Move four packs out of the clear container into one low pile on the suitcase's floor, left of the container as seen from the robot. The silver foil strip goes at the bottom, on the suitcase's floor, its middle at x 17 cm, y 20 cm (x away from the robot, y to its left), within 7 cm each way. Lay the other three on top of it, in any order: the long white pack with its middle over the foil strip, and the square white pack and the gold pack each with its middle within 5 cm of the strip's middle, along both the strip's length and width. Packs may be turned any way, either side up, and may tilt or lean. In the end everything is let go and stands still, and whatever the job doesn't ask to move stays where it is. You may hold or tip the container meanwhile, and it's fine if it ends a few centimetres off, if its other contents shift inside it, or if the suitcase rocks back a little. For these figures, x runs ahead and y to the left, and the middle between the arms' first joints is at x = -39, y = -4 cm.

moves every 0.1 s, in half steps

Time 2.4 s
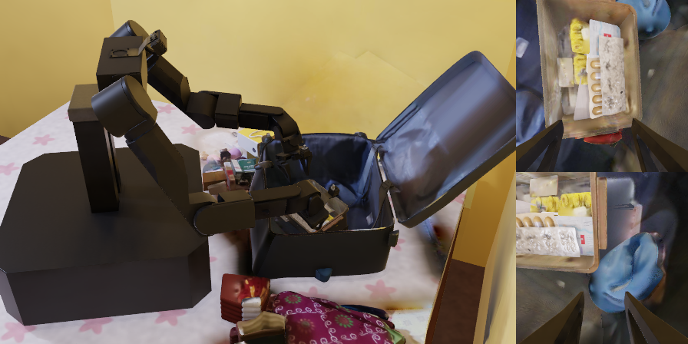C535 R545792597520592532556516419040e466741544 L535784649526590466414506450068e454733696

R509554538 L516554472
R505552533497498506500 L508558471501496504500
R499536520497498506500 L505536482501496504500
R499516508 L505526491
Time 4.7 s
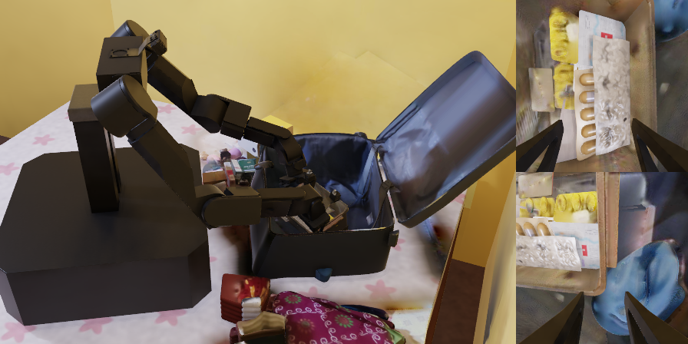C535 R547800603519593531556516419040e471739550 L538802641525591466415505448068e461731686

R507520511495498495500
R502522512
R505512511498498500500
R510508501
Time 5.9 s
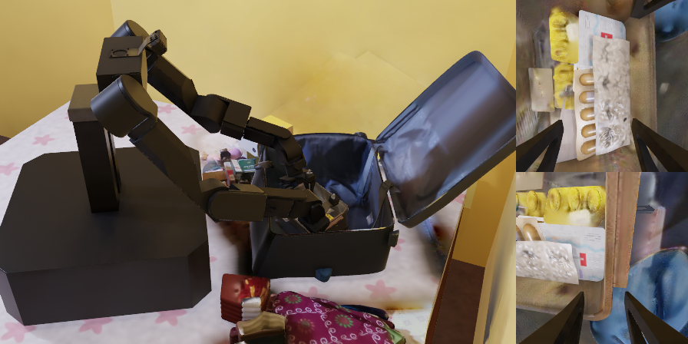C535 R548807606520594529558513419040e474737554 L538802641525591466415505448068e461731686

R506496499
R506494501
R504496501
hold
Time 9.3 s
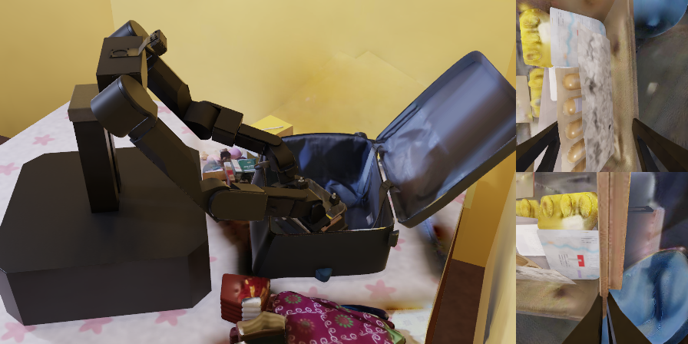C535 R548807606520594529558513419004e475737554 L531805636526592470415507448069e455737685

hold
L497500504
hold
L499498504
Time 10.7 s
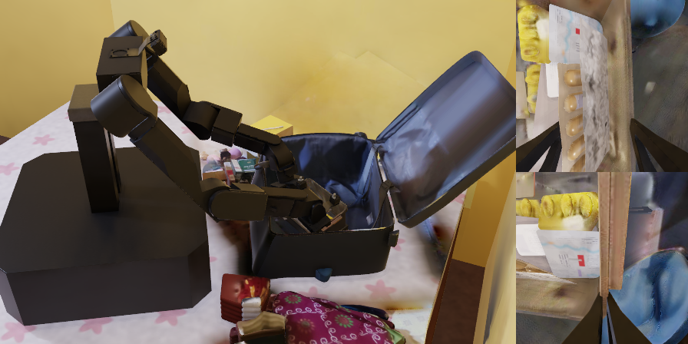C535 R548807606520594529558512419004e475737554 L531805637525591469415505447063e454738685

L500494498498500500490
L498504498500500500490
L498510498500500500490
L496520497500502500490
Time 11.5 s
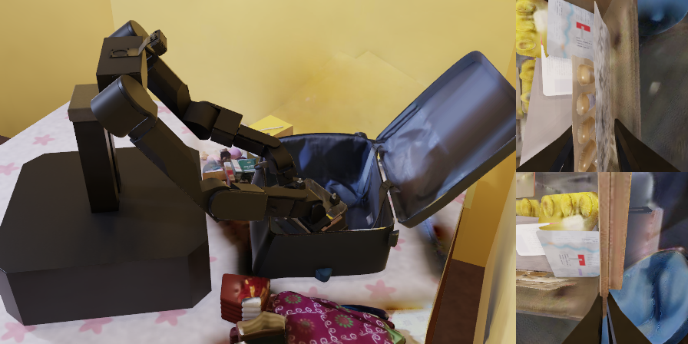C535 R548807606520594529558512419004e475737554 L531809638527590467416505446031e454738685

L492524487504504503490
L494514485504502503490
L496508483502502502490
L498504484502504500490
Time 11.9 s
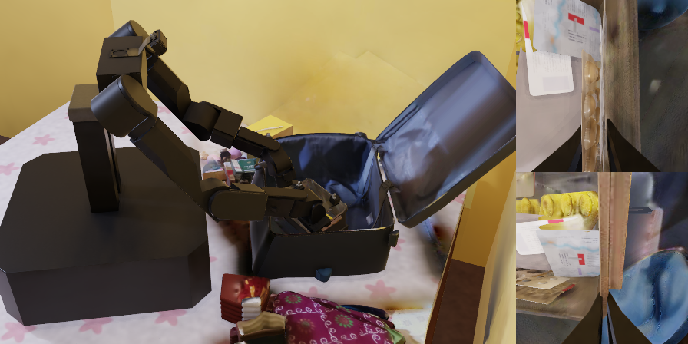C535 R548807606520594529558512419004e475737554 L530811638526591468416505446016e454738685

L498504486502504500491
L498496488502502500493
L498490488502502500493
L500470488500502500495
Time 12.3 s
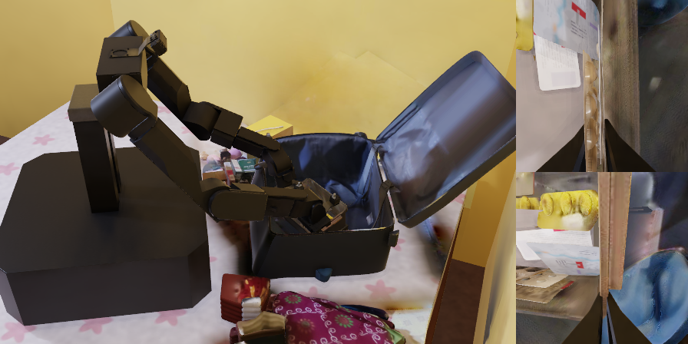C535 R548807606520594529558512419004e475737554 L529811638525592469416505446013e454738684

L502448486498504498505
L506438489497502495500
L505438497
L504434503
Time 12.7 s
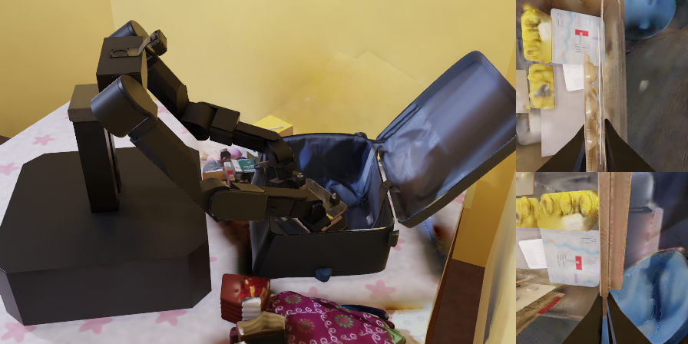C535 R548807606520594529558512419004e475737554 L529800637524592469416504447013e452739687

L504430503
L508426513
L509422520
L508450513
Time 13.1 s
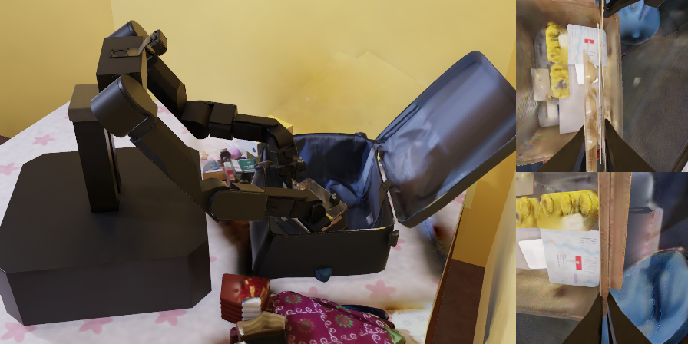C535 R548807606520594529558512419004e475737554 L529787640524592468415503447013e450739689

L508476503501502494500
L501494496
L501496494
L501496496
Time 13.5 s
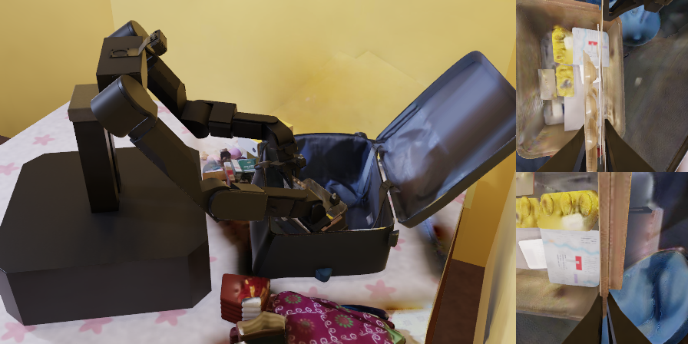C535 R548807606520594529558512419004e475737554 L530786640525591468415504447013e449739690

L501496496
L501498496
hold
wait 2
L501496506500496500509
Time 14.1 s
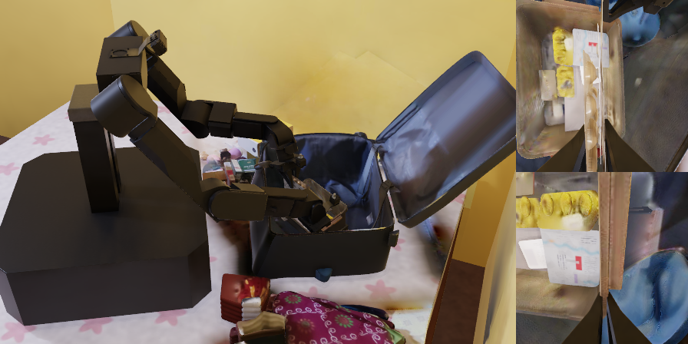C535 R548807606520594529558512419004e475737554 L530786640525591468415505447013e449739690

L500492512500492498500
L502484531502484498500
L499480550504478501500
L500480569504472499500
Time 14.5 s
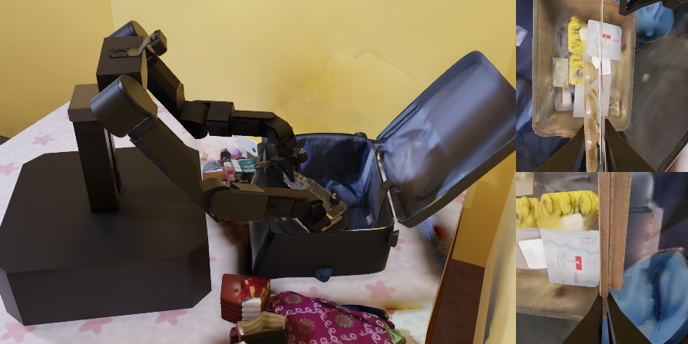C535 R548807606520594529558512419004e475737554 L531783645528592474420507440014e447740691

L502478573504468499500
L499486550502478498500
L501490549502478498500
L501492563506470499500
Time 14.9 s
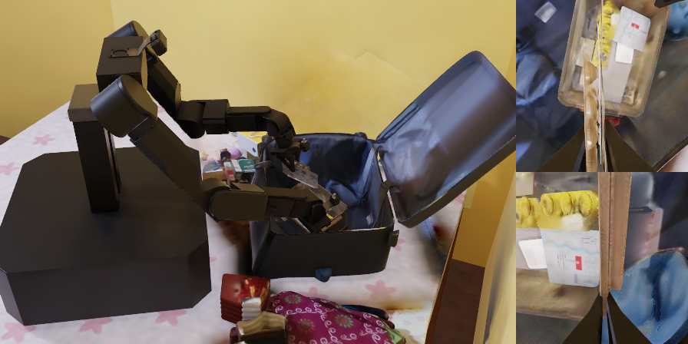C535 R548807606520594529558512419004e475737554 L532779658534593483435510425014e443741694

L501496579508464499500
L500500583506464499500
L501508579506464499500
L501512577506464501500e488498516
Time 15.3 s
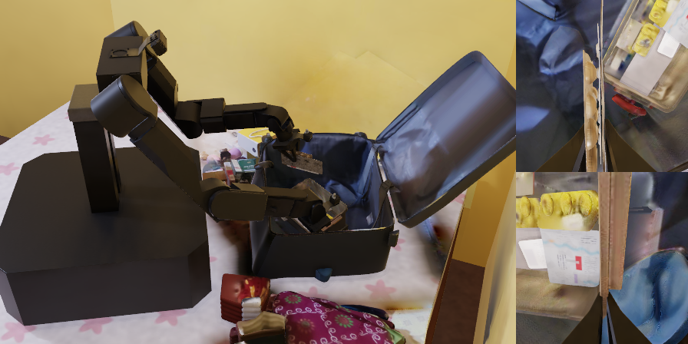C535 R548807606520594529558512419004e475737554 L533779673538593498456516411014e440742695

L500522569506464501500e492498511
L501532567508466503500
L499554552505472505500
L499570550503474505500
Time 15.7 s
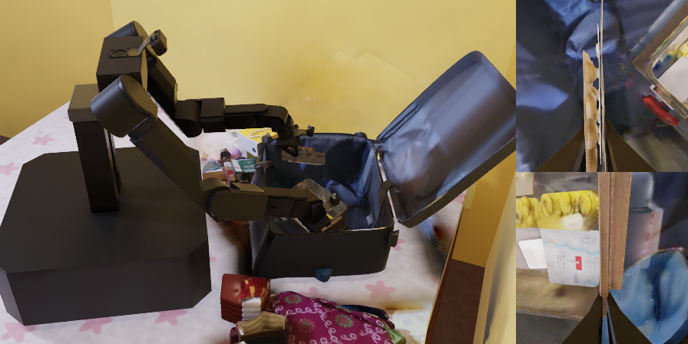C535 R548807606520594529558512419004e475737554 L535781684539592510475521406014e439742697

L495566538501480506500
L497572520501484506500
L503580510499486504500
L497592506499486508500
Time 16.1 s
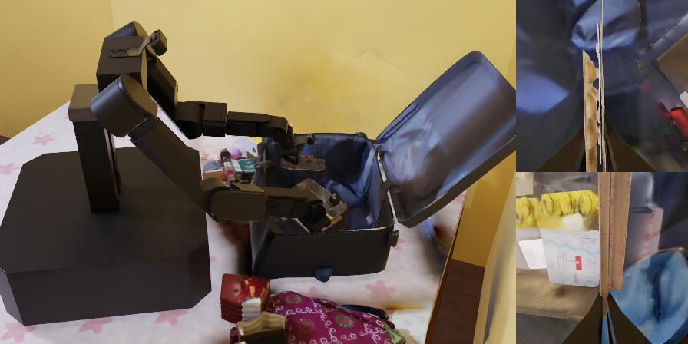C535 R548807606520594529558512419004e475737554 L536796691537591517487523404014e440742694

L499586510501484506500
L499578506501486506500
L496570501501490508500
L496558499499492506500
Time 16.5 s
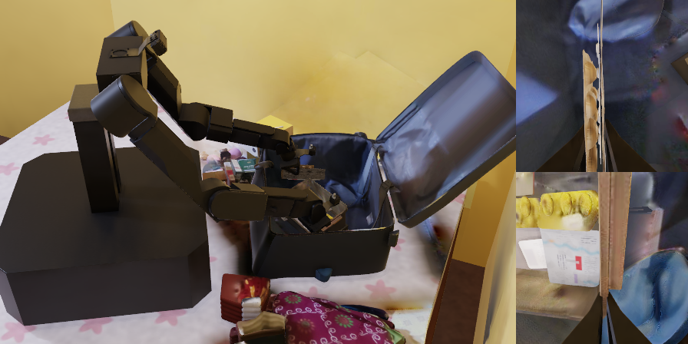C535 R548807606520594529558512419004e475737554 L537808693535591521495524403014e445742690

L496538499499496506500
L494532497
L499530496
L497530492
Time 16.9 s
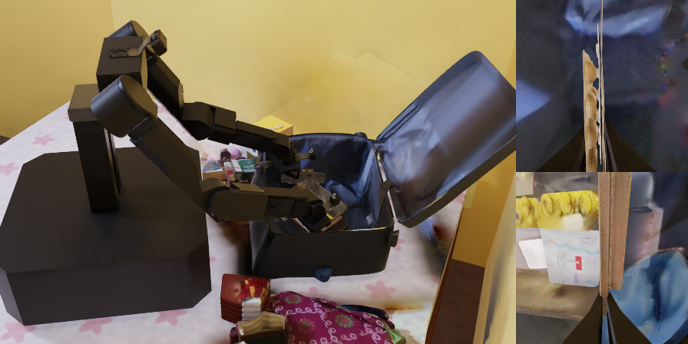C535 R548807606520594529558512419004e475737554 L537813694534591521496524403014e447741689

L493528491
L493526493
L497524495
L497522493
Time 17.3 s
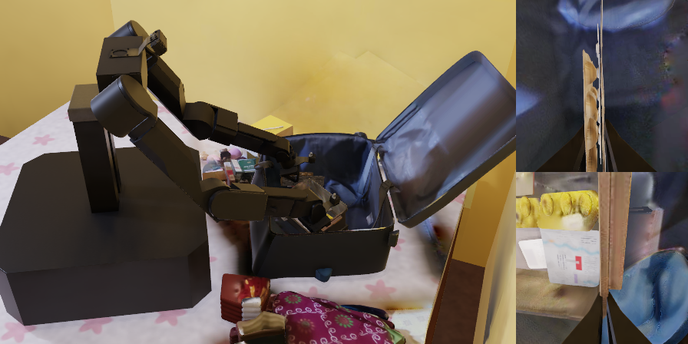C535 R548807606520594529558512419004e475737554 L536816694534592521496524403014e449740688

L497520492
L495516491
L495512493
L497508493
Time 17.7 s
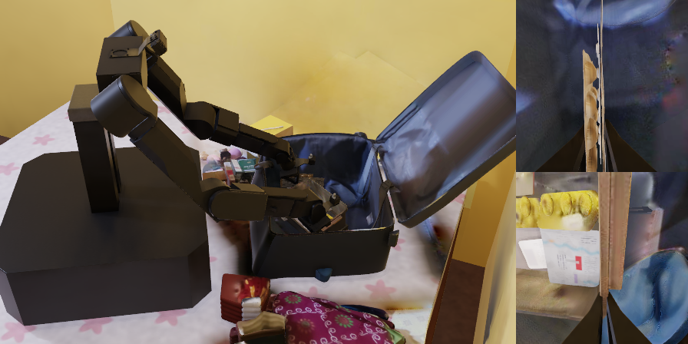C535 R548807606520594529558512419004e475737554 L536818693534592521496523403014e450739688

L499506494
L499506492
L499506494
L499504492
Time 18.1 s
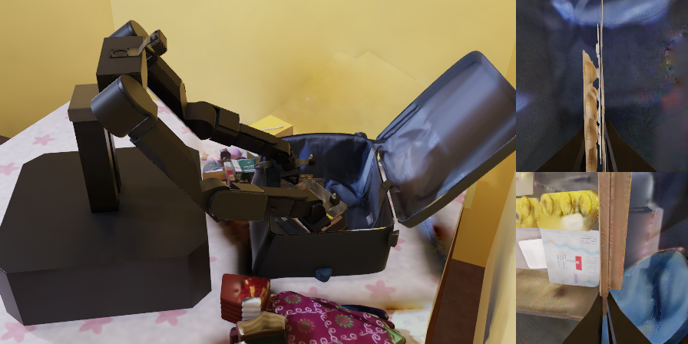C535 R548807606520594529558512419004e475737554 L536818693533592521496523403014e450739687

L499502496
hold
hold
hold
L500500488496498499516
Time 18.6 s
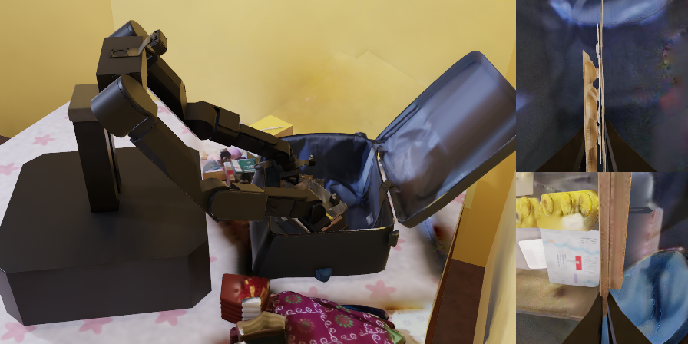C535 R548807606520594529558512419004e475737554 L536818693533592521496523403016e450739687

L499498478494496497516
L499498462488496496510
L499496453484496496500
L497492451482494495500
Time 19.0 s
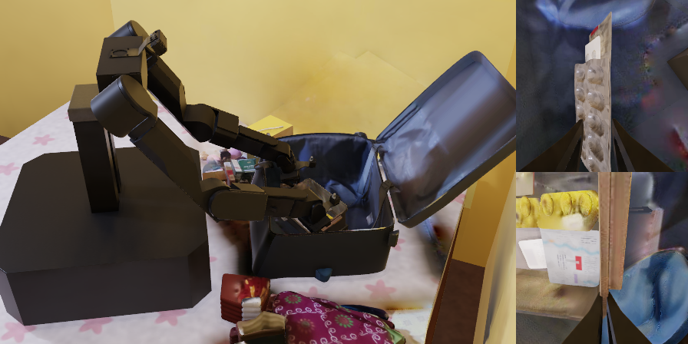C535 R548807606520594529558512419004e475737554 L536818688533593518498520402028e450741685

L499484453480492495500
L501440464473490492500
L506400475467486489500
L515378480468486481500
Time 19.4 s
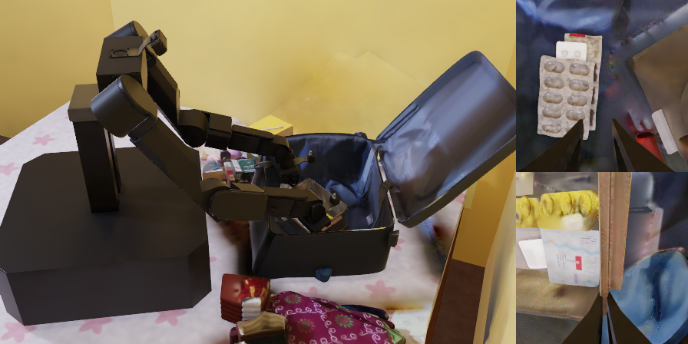C535 R548807606520594529558512419004e475737554 L534811678532595503504502400028e443745683

L517376482468484481500
L511406467470486484500
L503438450472488486500
L496468441475492492500
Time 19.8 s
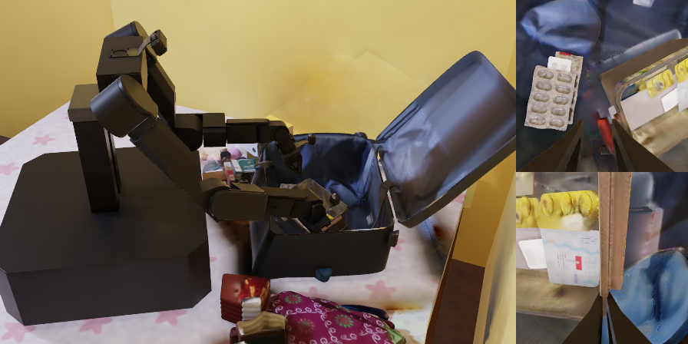C535 R548807606520594529558512419004e475737554 L537792670541590487513480403028e438748679

L495482435477492493500
L497486439477490493500
L496488429475490494500
L495494453482494495500
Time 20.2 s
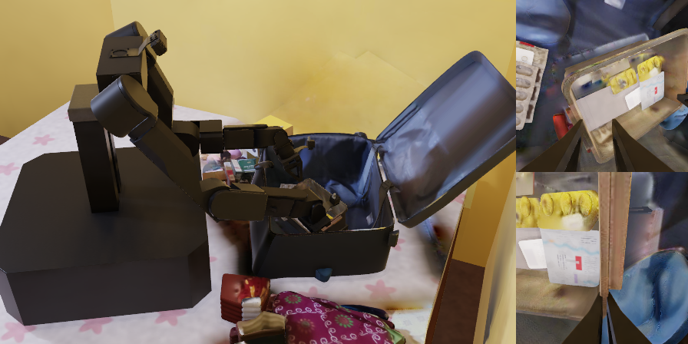C535 R548807606520594529558512419004e475737554 L536790656544587476516466407028e437751671

L498500455484494496500
L501510452480490495500
L498518431477490495500e490506474
L491518448482494499500e493504491
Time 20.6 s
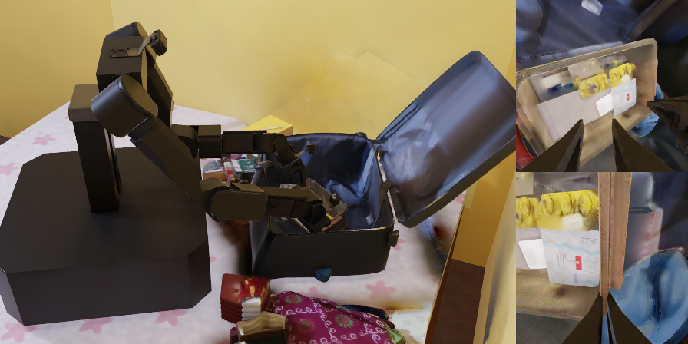C535 R548807606520594529558512419004e475737554 L538790645550580468520454414028e436752665

L487538462495500503500
L496546457494498501500
L497550439491500505500
L495536447491500505500
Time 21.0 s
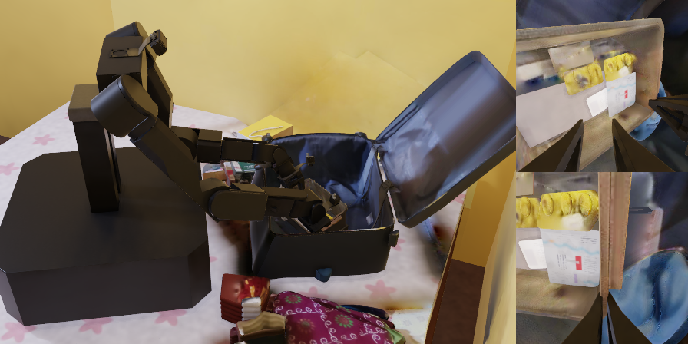C535 R548807606520594529558512419004e475737554 L538798637550580467522452415028e437752662

L499530464493500503500e511494508
L505524479494498499500e516492518
L501528490
L498530500
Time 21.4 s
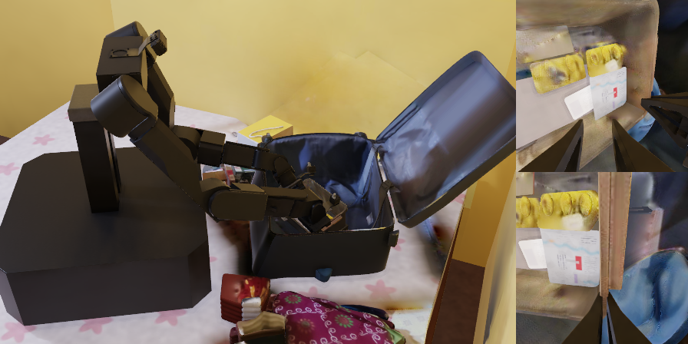C535 R548807606520594529558512419004e475737554 L539802630551579465521449417028e439751661

L498526498498500502500
L501518494
L501514496
L501512492496498501500e512494516
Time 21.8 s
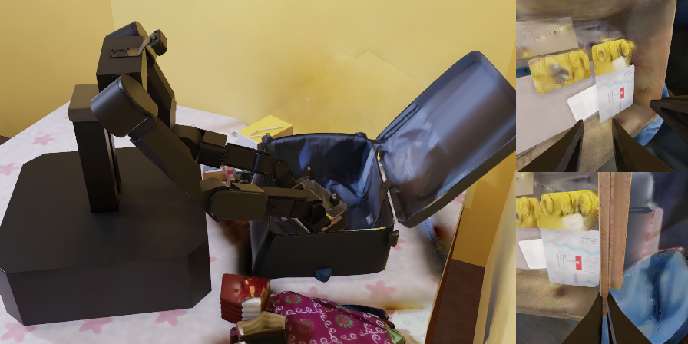C535 R548807606520594529558512419004e475737554 L539805629551578463522447418028e441750662

L502510488e514492516
L500514498
L500514516
L498510516
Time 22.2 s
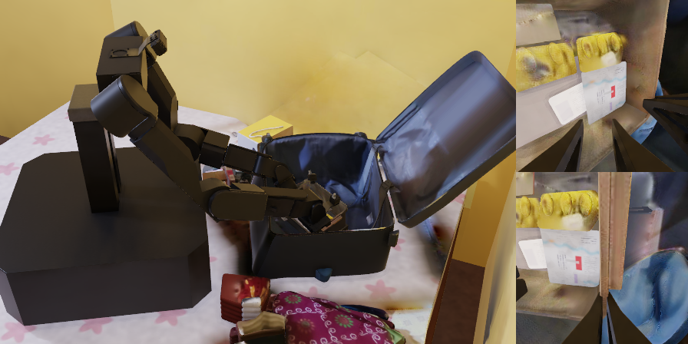C535 R548807606520594529558512419004e475737554 L539806625550578462522446418028e443749662

L498506514
L500504514
L500504514
L500504514
L500502512
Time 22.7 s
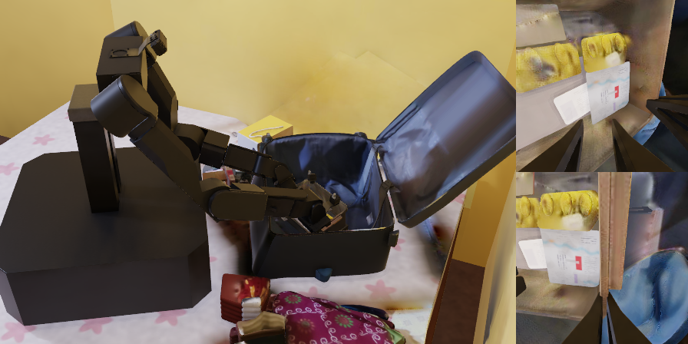C535 R548807606520594529558512419004e475737554 L539806627550578463522447418028e442749663

L499500508
L500500502
hold
hold
L495508491495506509500
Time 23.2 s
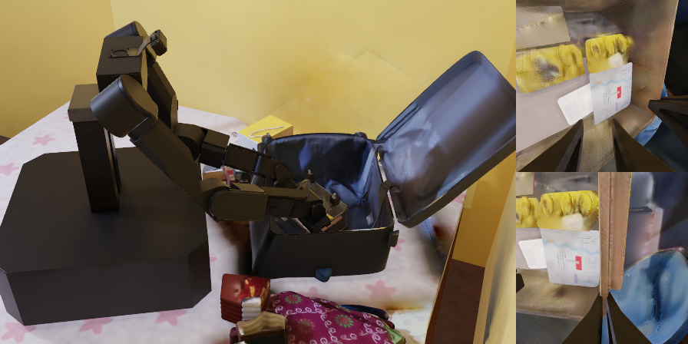C535 R548807606520594529558512419004e475737554 L539807627549578462522446418028e443749663

L491516480493514519500
L491522480495516523500
L491522477493516523500
L495530479496510516500
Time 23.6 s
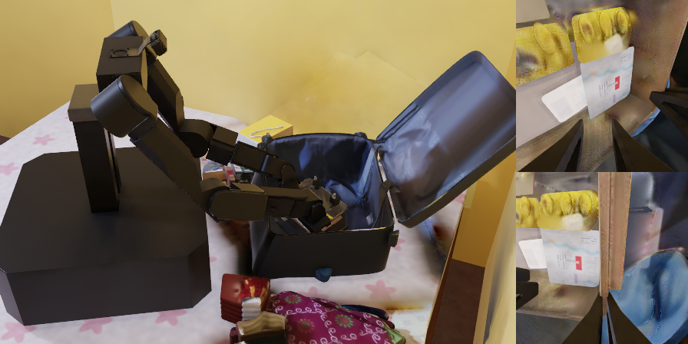C535 R548807606520594529558512419004e475737554 L538810624535582454521446419028e450744664

L503534482499504508500
L499532480
L497524475
L498514473
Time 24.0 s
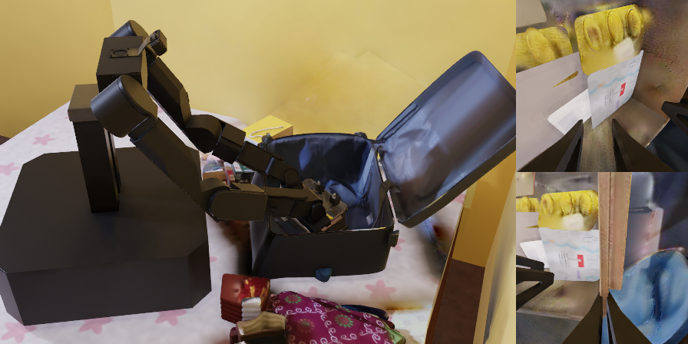C535 R548807606520594529558512419004e475737554 L541813623533582454520446418028e457740664

L495514475
L495512475e519484495
L494512471498500502500e517486492
L491506477502502498500
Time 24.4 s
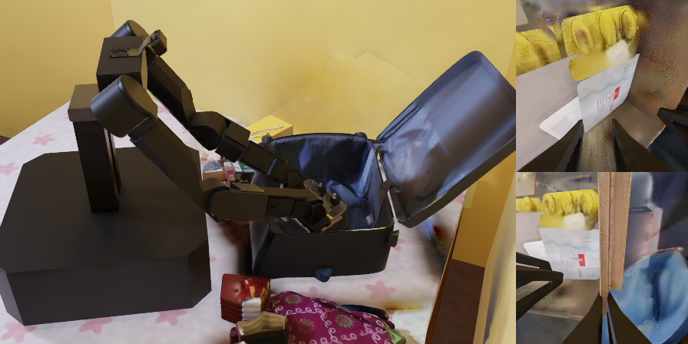C535 R548807606520594529557512419004e475737554 L542814621533582453521445419028e461737663

L493500479499500496500
L497492479493498489500
L501486482493498481500
L507480483489496476500
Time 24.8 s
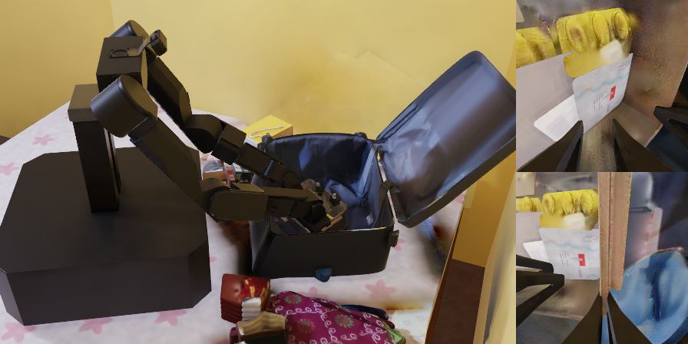C535 R548807606520594529557512419004e475737554 L542813620540579453519443420028e457740663

L512474486488494474500
L515476496490494474500
L514482504489492478500e486510516
L509492505492492487500e494504515
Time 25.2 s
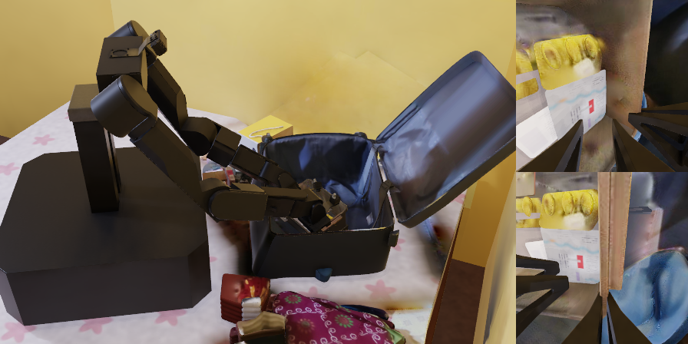C535 R548807606520594529558512419004e475737554 L546809618555566449512433427028e453743664

L502498502501500490500
L499498492
L495502489
L493504491
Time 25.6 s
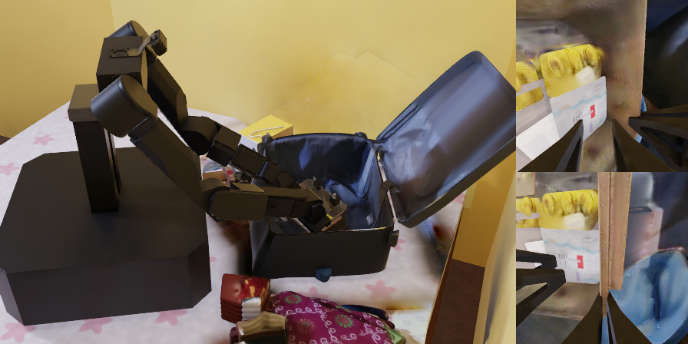C535 R548807606520594529558512419004e475737554 L547808619559564450510433427028e453743666

L493502491
L493500491
L493504491
L495502491
L499498494
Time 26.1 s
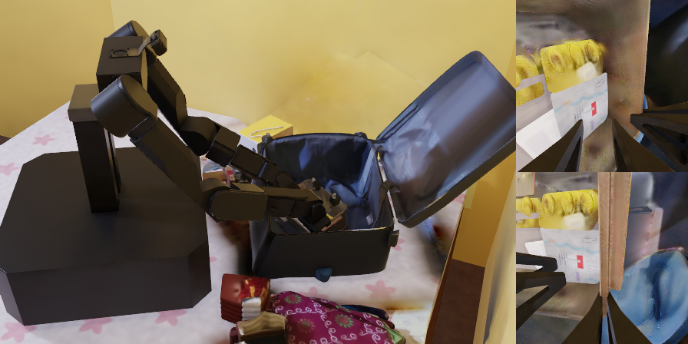C535 R548807606520594529558512419004e475737554 L546809619558564450510433427028e452743666

hold
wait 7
L499502510505498505500
L497502522511494510500
L498498530515492510500
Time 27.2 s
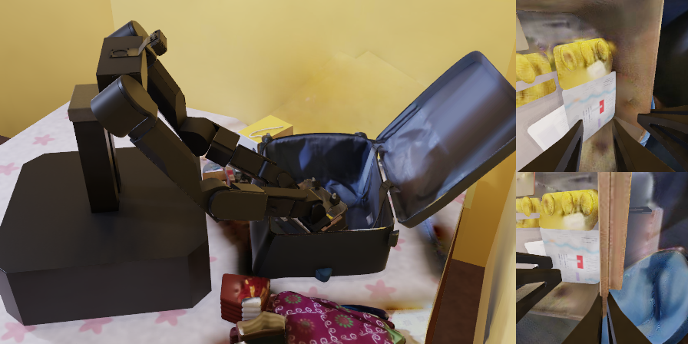C535 R548807606520594529558512419004e475737554 L545810621556570455516438423028e451744665

L499496536517492508500
L504498527513494506500
L507504521508496503500
L506510517
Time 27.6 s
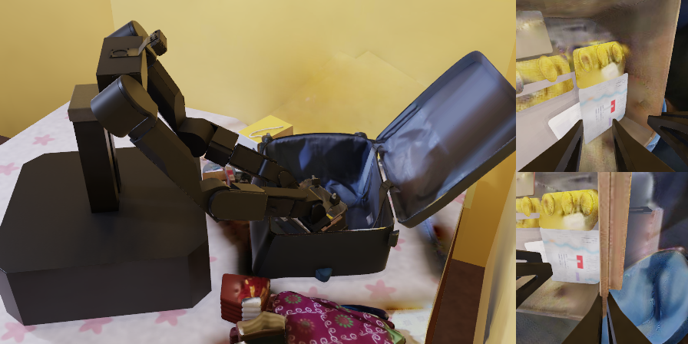C535 R548807606520594529558512419004e475737554 L544810624554575462520444420028e451744665

L506512515
L504512515e518486515
L502510512e514488514
L498510514506502501500
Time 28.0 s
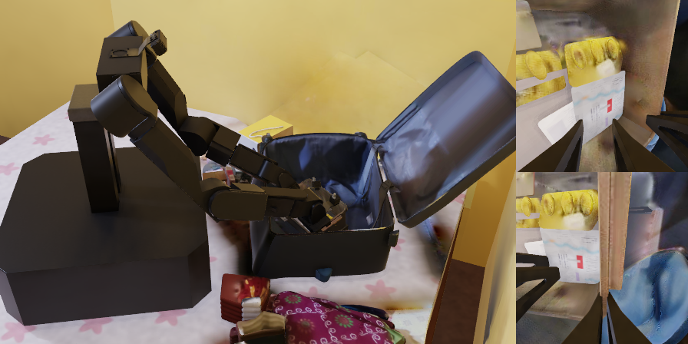C535 R548807606520594529558512419004e475737554 L545811622554574461520443420028e452743666

L493514521
L488514516
L488514514
L488506512
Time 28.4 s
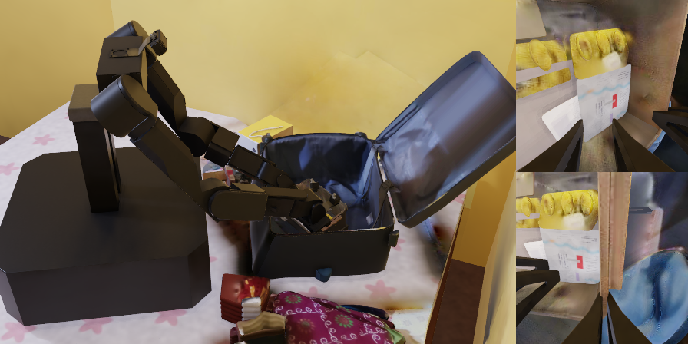C535 R548807606520594529558512419004e475737554 L543812622554575462521444419028e451744666

L494494513
L507480519
L518478527
L524484530e521484525
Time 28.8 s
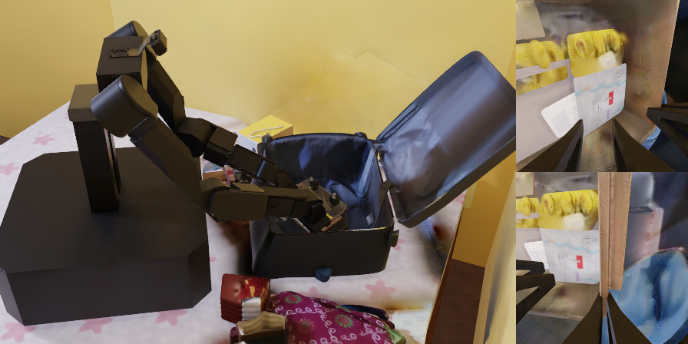C535 R548807606520594529558512419004e475737554 L542810622553575461520444419028e450745666

L524490532e525480524
L524492532
L520498531
L514506530
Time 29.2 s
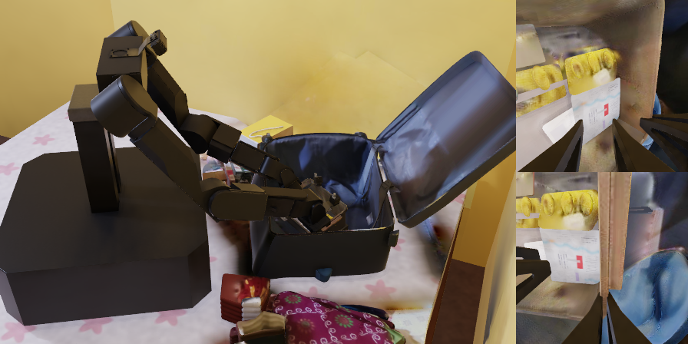C535 R548807606520594529558512419004e475737554 L546807623554575461519444419028e453742668

L512508530
L508504525
L505504523
L503504521
